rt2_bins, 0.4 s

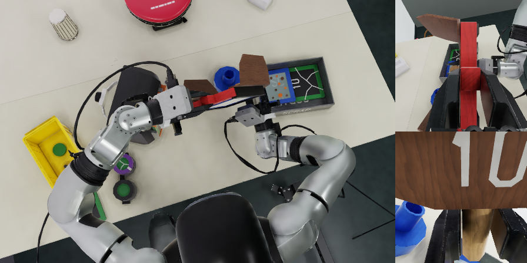R 359 -203 137, 99 -2 17, -13 -76 64, 22. L 292 -60 294, 6 -95 -32, -98 0 -19, 17. Camera 81 20 955, 23 -7 -97, -28 -96 0

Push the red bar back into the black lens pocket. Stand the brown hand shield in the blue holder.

0 128 129 129 128 128 129 255 128 130 129 128 129 128 131
